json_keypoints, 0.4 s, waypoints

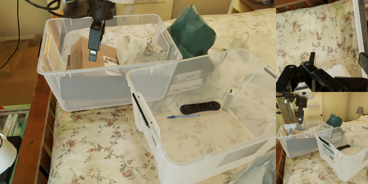R 385 140 290, -26 -21 -94, 8 97 -24, 79. Camera 458 -385 670, 8 68 -73, 99 -11 0
{"arm": {"points": [416.4, 166.0, 402.9, 381.4, 92.7, 301.7, 389.0, 188.3, 278.0]}}

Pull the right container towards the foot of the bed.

{"arm": {"points": [460.7, 73.8, 412.4, 412.8, 32.6, 301.6, 467.3, 98.6, 287.5]}}
